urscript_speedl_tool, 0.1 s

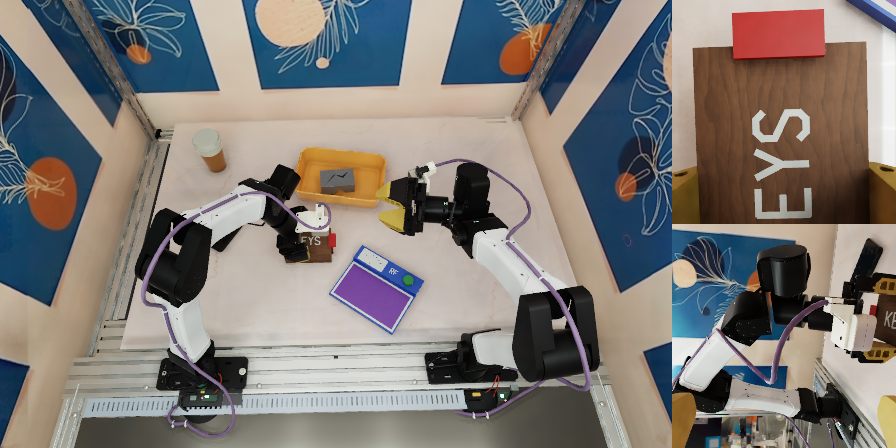R 89 713 460, -98 12 17, 13 99 5, 92. L -95 905 480, 42 91 0, 2 -1 -100, 76. Camera 961, -2 86 51, 100 2 0

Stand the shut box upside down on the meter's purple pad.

speedl(in_tool([0.000, 0.000, 0.000, 0.00, 0.00, 0.00]), a=5) # right
rq_move(0) # right
speedl(in_tool([0.164, -0.083, -0.167, 0.93, 0.56, 0.79]), a=5) # left
rq_move(77) # left
